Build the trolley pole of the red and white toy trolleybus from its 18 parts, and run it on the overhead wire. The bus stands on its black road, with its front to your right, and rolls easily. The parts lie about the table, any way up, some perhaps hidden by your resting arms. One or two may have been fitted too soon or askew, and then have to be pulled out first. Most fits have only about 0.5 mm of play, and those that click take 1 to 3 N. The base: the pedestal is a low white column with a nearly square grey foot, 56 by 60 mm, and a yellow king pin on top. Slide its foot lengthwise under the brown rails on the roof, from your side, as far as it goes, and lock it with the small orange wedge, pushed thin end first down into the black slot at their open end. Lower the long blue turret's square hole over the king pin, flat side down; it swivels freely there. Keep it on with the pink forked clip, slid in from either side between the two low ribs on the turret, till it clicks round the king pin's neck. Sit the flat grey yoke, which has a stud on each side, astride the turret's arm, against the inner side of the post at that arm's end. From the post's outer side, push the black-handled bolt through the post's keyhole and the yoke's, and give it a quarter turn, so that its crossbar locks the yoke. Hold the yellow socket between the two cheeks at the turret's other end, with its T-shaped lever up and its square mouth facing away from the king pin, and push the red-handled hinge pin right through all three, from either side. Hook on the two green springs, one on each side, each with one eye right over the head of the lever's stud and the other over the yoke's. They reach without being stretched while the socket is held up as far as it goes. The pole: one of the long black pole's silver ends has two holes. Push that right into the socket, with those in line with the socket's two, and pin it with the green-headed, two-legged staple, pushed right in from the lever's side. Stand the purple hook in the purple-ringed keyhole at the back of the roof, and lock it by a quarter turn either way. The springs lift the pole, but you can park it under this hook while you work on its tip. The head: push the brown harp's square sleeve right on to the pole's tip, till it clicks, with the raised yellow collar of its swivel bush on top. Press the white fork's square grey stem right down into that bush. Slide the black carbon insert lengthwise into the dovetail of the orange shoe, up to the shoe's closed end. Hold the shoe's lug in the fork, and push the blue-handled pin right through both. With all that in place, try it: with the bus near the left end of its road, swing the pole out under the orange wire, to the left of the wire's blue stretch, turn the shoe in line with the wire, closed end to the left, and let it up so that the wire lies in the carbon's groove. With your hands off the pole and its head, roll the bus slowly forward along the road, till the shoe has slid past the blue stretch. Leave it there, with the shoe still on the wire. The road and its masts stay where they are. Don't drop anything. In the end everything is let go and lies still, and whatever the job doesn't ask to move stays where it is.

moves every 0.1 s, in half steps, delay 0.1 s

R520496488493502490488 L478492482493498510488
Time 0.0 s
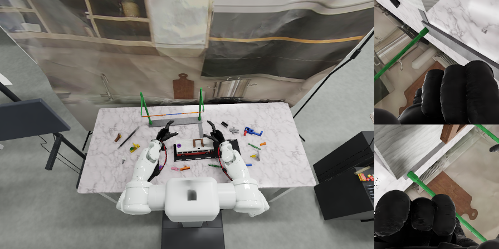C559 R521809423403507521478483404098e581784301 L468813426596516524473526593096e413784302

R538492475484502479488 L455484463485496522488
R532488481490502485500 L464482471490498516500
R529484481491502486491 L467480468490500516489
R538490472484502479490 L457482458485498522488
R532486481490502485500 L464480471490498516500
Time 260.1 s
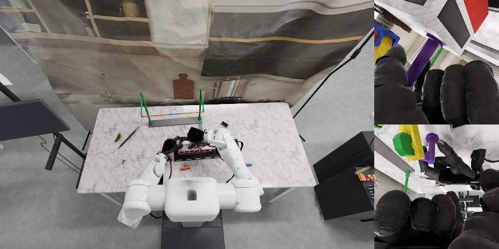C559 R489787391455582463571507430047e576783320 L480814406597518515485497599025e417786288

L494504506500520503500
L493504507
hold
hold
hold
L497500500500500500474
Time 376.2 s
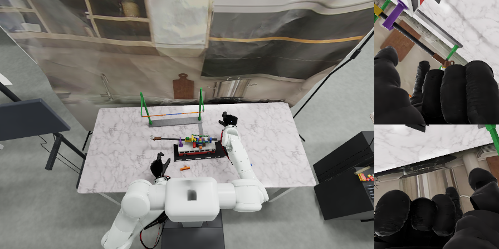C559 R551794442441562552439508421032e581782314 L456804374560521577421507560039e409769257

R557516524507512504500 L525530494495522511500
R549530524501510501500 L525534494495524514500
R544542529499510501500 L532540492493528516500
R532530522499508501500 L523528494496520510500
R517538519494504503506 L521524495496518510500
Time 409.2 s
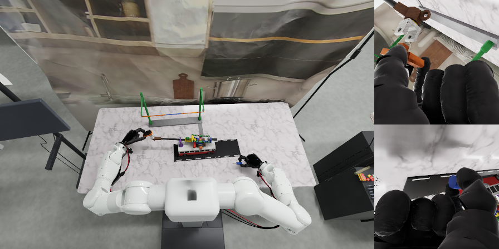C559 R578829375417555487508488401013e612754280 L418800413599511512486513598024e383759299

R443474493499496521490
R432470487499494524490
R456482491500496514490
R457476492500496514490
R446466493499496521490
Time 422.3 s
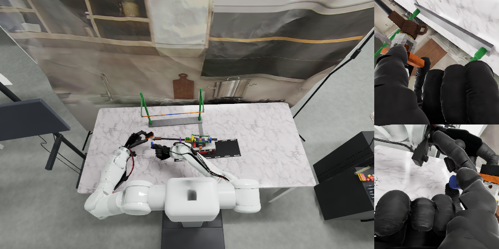C559 R433803396422472556544412519013e547784326 L420805412597508521478515596024e384761296

R497502509
R499500510
R499498513
R499498513
R499500507
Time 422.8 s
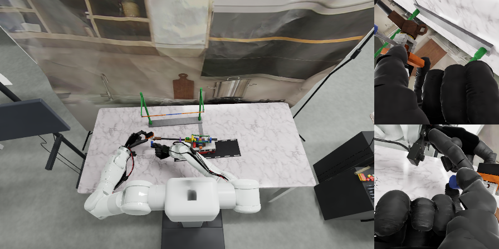C559 R432803398423472557545413519013e546784327 L420805412597509521478515596024e384761296

hold
hold
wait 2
R500500503
R499500504501500499490
R496500507
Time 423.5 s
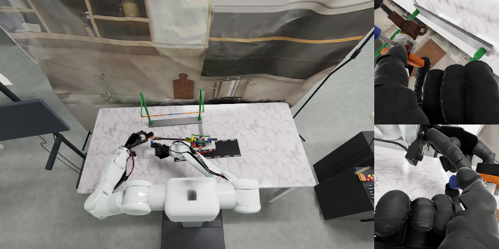C559 R432803399422472557545413519013e545784328 L420805412597509521478515596024e384761295

R496502510
R496502513
R496502513
R497500509
R497500509
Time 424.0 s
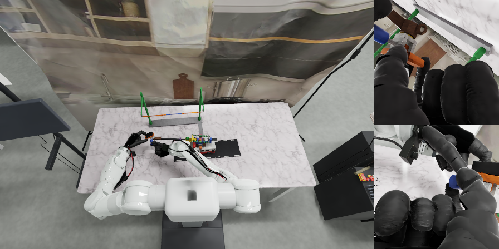C559 R431804402422472557545412518013e544783330 L420805412597509521478515596024e384761295

R497502511
R497502509
hold
hold
hold
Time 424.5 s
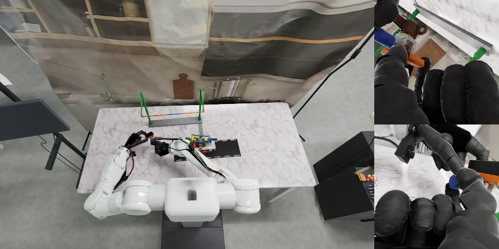C559 R431804404422472557545412518013e543782331 L420805412597509521478515596024e384761295

hold
R497500503
R497500509
R497502511
R497502511
R497500509
R500498506
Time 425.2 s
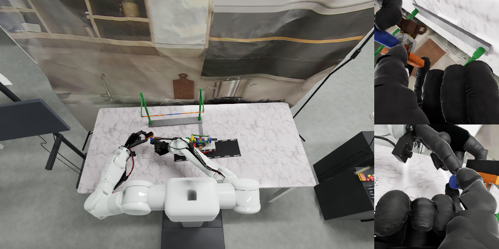C559 R430804405422473556544412519013e542781333 L420805412597509521477515596024e384761295

R502498504 L504498498
R502498504 L504498498
R502498504 L504498498
R502498504 L506498497
R502498504 L506498497
R502498504 L504498498
R502498504 L504498498
R502498504 L504498498
R502498504 L504498498
R502498504 L504498498
R502498504 L504498498
R503498506 L504498498
R503498508 L503498497
R503498508 L503498497
R504498507 L504498498
R504498507 L506500497
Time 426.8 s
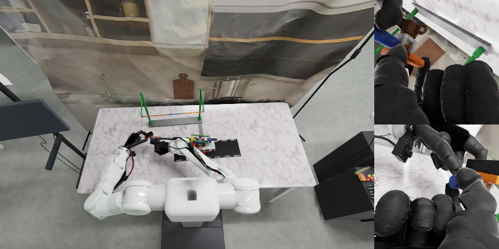C559 R430804405422473556544412519013e542781333 L419805412597509522477515596024e384761295

R504498507 L506500497
R504498507 L504500498
R504498507 L504500498
R504498507 L504500496
R504500507 L504500496
R503498506 L503500497
R504498507 L504500498
R504498507 L506500497
R504498507 L504500496
R504500507 L503500497
R503500508 L504500498
R504498510503502500490 L504500498
R504498510 L504500496
R504500510 L504500496
R506500508 L504500496
R506500508 L506500497
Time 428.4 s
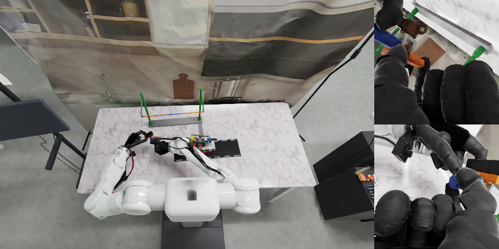C559 R430804406422472556544412519013e542781333 L419805413597509522477515596024e384761295

R506498508 L506500497
R506498508 L506500497
R506500508 L506500497
R506500508 L506500497
R504498507 L503500497
R504500507 L503502497
R504500507 L503502497
R504500507 L503502497
R504500507 L503502497
R504500507 L503502497
R504500507 L503502497
R504500507 L503502497
R504500507 L503502497
R504500507 L503502497
R503500503 L503502497
R501498499 L503502497
R500500500500500500519 L503502497
R500500500500500500519 L503502497
R500500500500500500511
L496502502
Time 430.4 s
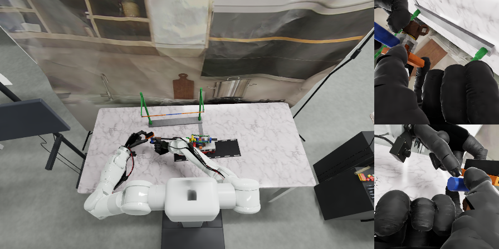C559 R430804406422472556544412518025e542781333 L421804412598509520479515597024e384761295

L494502503
L494502503
L496500502
hold
hold
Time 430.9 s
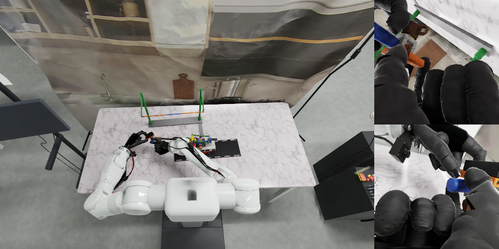C559 R430804406422472556544412518025e543781333 L420805412597509520478515596024e384761295

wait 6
R513500493
R525500482
R529502478
R524500481
R518498487
R517498491 L500500500497498500490
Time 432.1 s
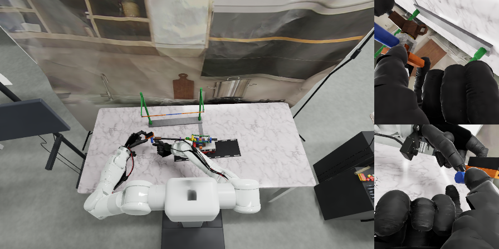C559 R436804402422472556544412518025e548783329 L420805412597509521478515596024e384761295

R515498493 L501500499497494500490
R514500491 L503500497497494500490
R513500493 L504502496496494499490
R513500493 L501502496497494500490
R508500497 L503500494494490500490
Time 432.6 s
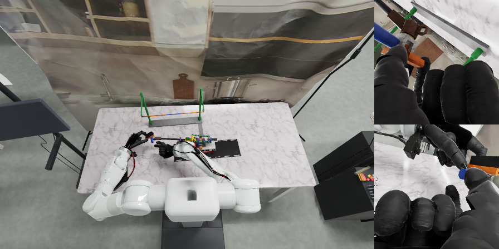C559 R439804399422472556544412518025e551784327 L420805412596509525474518595024e383760293

L504500493492484500490
L506500494496490499518
L504502496499498499518
L501502499500500500513
hold
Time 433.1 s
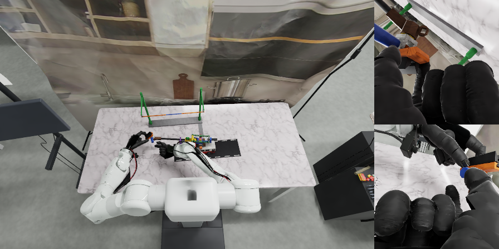C559 R439804399422472556544412518025e552785326 L421805411594510532467521592035e382758290

hold
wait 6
R515480484 L486494495
R528458468 L473486491
R528452465 L469484492
R525448485513498493500 L480474495504498504500
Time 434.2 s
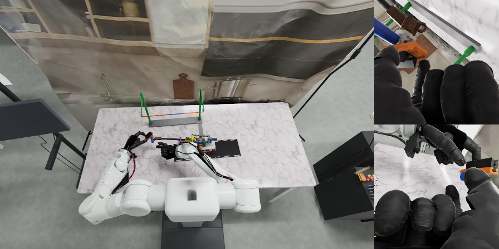C559 R443799395422473556544412518025e555785324 L417803410594510532466521592036e381756289

R528446502524496481500 L487464496510496507500
R526438511531496477500 L509446503520494514500
R521438509532496478500 L527438509526490516500
R517442508532496481500 L541434512529490516500
R516446510534496482500 L543438513529490519500
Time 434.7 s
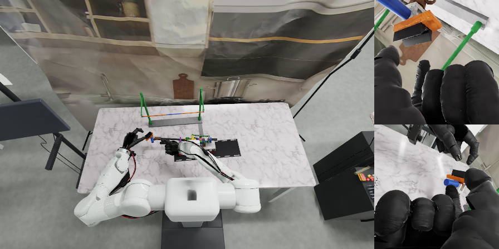C559 R450786396416476549527404499025e560784327 L418792411590514541459502591036e379752287

R511448508535496484500 L541454509526492522505
R511448508535496484500 L541466506522494524505
R507450510535496484500 L541486503519496526500
R506450511535496484500 L541498501516498529500
R502454510535496484500 L538516498512498531500
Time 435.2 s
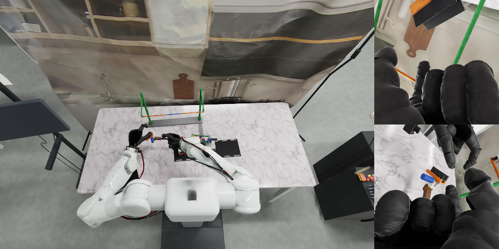C559 R454774400411476539513406469025e564780334 L427784413582526550456473586040e381756286

R500454511536494485500e521466542 L538522495511500532500
R497456509535494487500e524462545 L537528494511500532500
R499456513536494485500 L537526494511500535500
R495460511536492485500 L538528495509498534500
R495464511535494487500 L538526495509498534500
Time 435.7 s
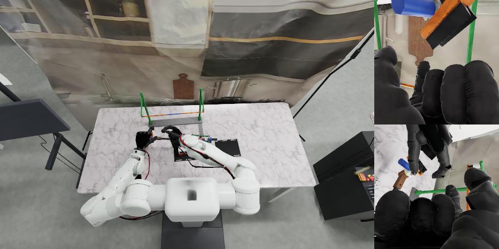C559 R455762403407477527502419441025e568772343 L436790411570546556467451581040e383759288

R495470511534494485500 L538528495509500534500
R493472513534492482500 L538528495509500534500
R495476517532492481500 L537530496509500534500
R496480518532494481500 L535530495509498534500
R502484521532494478500 L534530496509498534500
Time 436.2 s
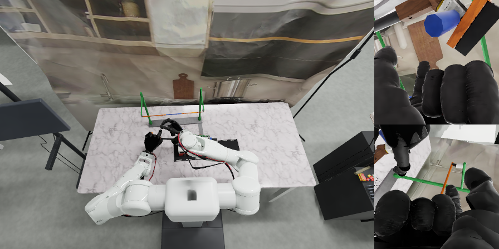C559 R454754407402485516496441419025e571763351 L445797410551560562485436575040e385763291

R502488521532492478500e518444534 L535532495509500534500
R506492528531494477500e519442532 L535532495509498534505
R509494531529494475500 L535532495509498534505
R518496536529494475500 L523518497505500518500
R524498542529496473500 L506508500
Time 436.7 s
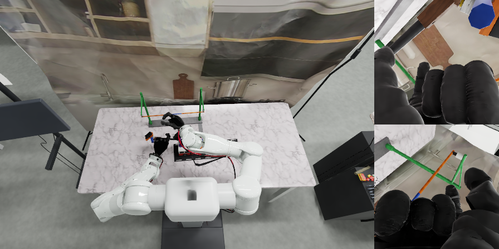C559 R456751414400502508492467406025e576750358 L453804409531567568505428569043e389767294

R535500547529496473500
R545498549526496473500
R556494548524496475500
R555488541522496480500
R549490536518496481500
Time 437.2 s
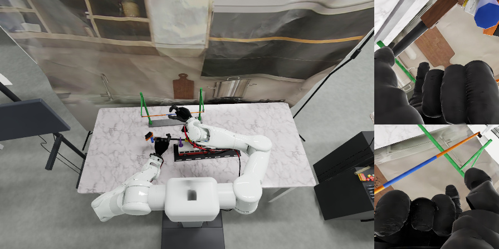C559 R466750425403522507491492401025e584737360 L454805409530567568506428569044e389767295

R540490525512496487500
R534486516511496491500
R529488511510496493500
R523490508507496496500
R518492504504498496500
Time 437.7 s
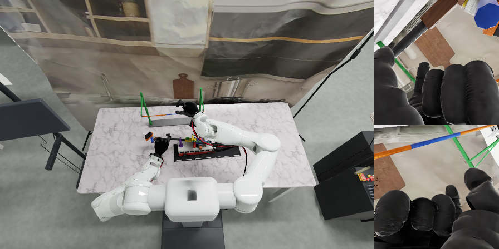C559 R476747431405531507494504400025e591730358 L454805409530567568506428569044e389767295

R516496504504498496500
R511496503504498496500
R511496503504498496500
R510494504
R511496503503498497500e508502494
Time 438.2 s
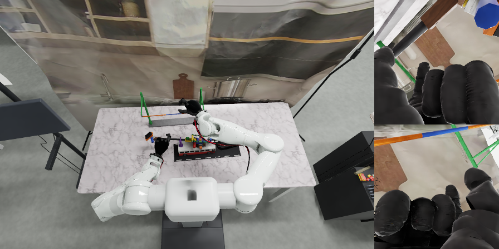C559 R480745432406533507495508400025e593728356 L454805409530567568506428569044e389767295

R507498501
hold
hold
hold
hold
L503510508501500501479
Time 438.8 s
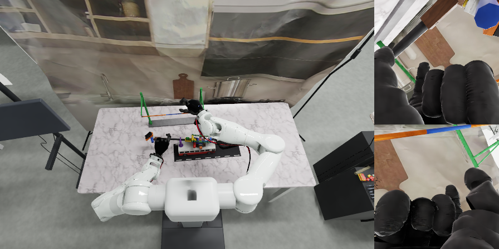C559 R481745432406535507496509400025e594728355 L454805409530567568506428569044e389768295

L505518513501500501479
L506518514500500500494
L506510508
L504508507
L504510507
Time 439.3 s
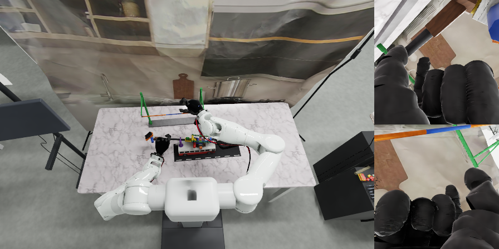C559 R481745432406535507496509400025e594728355 L454808411530567568506427568024e392770296

L504512507
L506512508
L507512507
L506508506
L503504503500500500476
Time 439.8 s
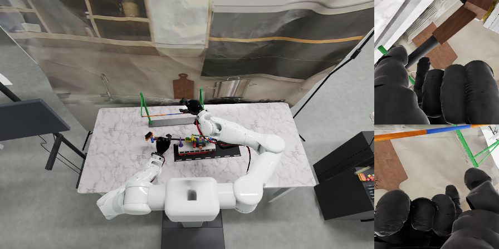C559 R481745432406535507496509400025e594728355 L455811413530567568506427568024e394772298

L503500500500500500476
L503500500500500500494
L503498500500500500494
L503498500500500500494
hold
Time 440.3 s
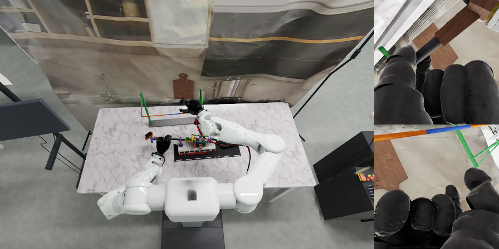C559 R481745432406535507496509400025e594728355 L455811413530567568506427569009e394772298

hold
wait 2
L501516501500502489494
L503534503498502479494
L500536517495508485495
L498528531496514493495
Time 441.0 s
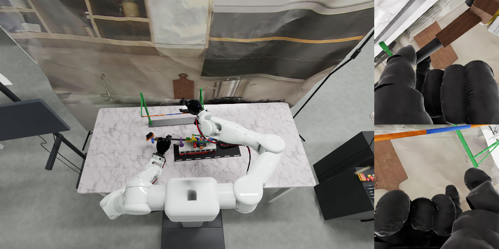C559 R481745432406535507496509400025e594728355 L456814414538564567501427569009e397774299

L497510544499518499495
L498506548500520500495
L497494544503518508495
L497484538503514514495
L496472530505512518495
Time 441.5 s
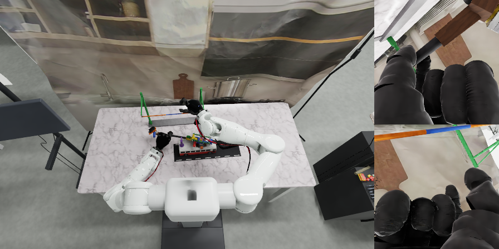C559 R481745432406535507496509400026e594728355 L458815423548564560513427567009e398775307

L498464526506508523495
L498458517508504527495
L496456510508502527495
L497454503509502525495
L500454500510500527495
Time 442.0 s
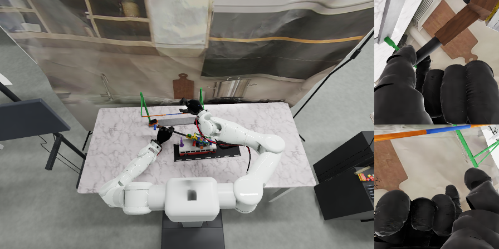C559 R481745432406535507496509400026e594728355 L460805427538570561533428562009e393769311

L503454497509498528495
L504454496508498527495
L501472499505500515495
L497492500
L493504502
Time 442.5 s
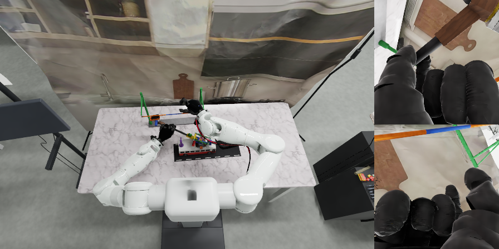C559 R481745432406535507496509400026e594728355 L461796427525571566546432557009e388764312

L493504502
L493504502
L493504502
L494504500
L494502500
L496502502
hold
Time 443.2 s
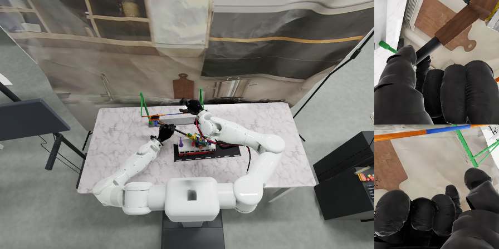C559 R481745432406535507496509400026e594728355 L461796427524571566546432557009e388763312

hold
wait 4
L503496500501500501495
L504490498502500504495
L507486498503502506495
L508484497504502507495
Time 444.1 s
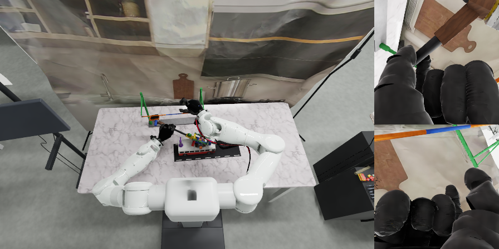C559 R481745432406535507496509400026e594728355 L461796427522572566548433557009e388763312

L507486498503502506495
L508486497502502507495
L508486497503502508495
L508486497503502506495
L506492497
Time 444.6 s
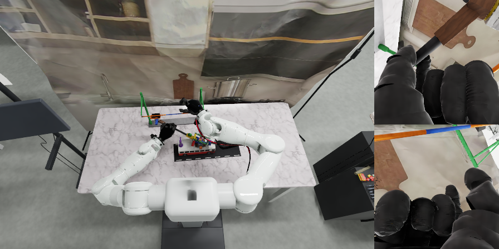C559 R481745432406535507496509400026e594728355 L462793427518572567552435555009e387762312

L506494497
L504496498
L504496498
L504496498
L503496497
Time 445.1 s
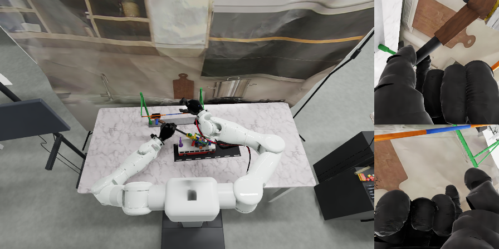C559 R481745432406535507496509400026e594728355 L462792427518572567552435555009e387762312

L503496497
L504498498
hold
hold
hold
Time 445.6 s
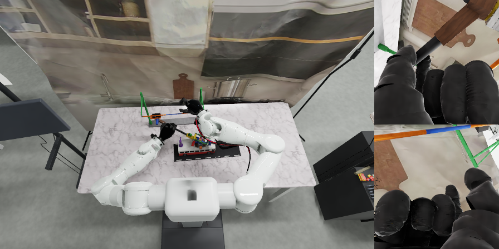C559 R481745432406535507496509400026e594728355 L462792426518572568553435555009e387762312

hold
L501500499500500500519
L501500499500500500519
L501500499500500500511
hold
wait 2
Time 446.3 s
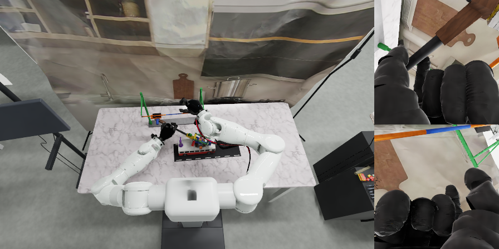C559 R481745432406535507496509400026e594728355 L463792426518571568553435555022e387761312

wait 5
L498490493
L497478486
L494472483
L494472483499500499500
L497476483497498492500
L498476482495498487500
